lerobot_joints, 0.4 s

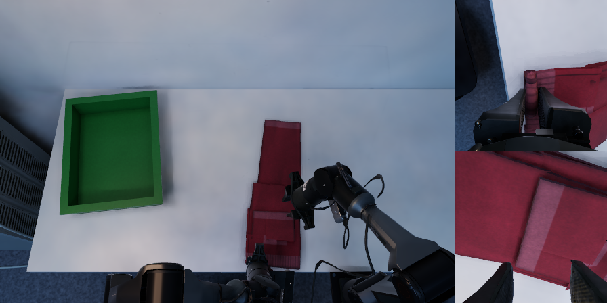R joints 25 86 -51 18 56 95, 213 -127 110, -5 27 -96, -98 -19 0, 34. L joints -90 113 -59 31 44 -18, 76 -37 20, 35 -1 -94, 93 -10 35, 12. Camera 7 42 1063, 36 -1 -93, -2 -100 0
{"right_j1.pos": 25.1, "right_j2.pos": 85.8, "right_j3.pos": -51.4, "right_j4.pos": 17.8, "right_j5.pos": 55.7, "right_j6.pos": 95.1, "right_grip.pos": 34, "left_j1.pos": -89.7, "left_j2.pos": 112.6, "left_j3.pos": -59.3, "left_j4.pos": 30.9, "left_j5.pos": 43.8, "left_j6.pos": -17.7, "left_grip.pos": 12}

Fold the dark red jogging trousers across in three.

{"right_j1.pos": 29.9, "right_j2.pos": 91.3, "right_j3.pos": -53.5, "right_j4.pos": 13.8, "right_j5.pos": 53.0, "right_j6.pos": 117.1, "right_grip.pos": 34, "left_j1.pos": -89.7, "left_j2.pos": 112.6, "left_j3.pos": -59.3, "left_j4.pos": 30.9, "left_j5.pos": 43.8, "left_j6.pos": -17.6, "left_grip.pos": 0}
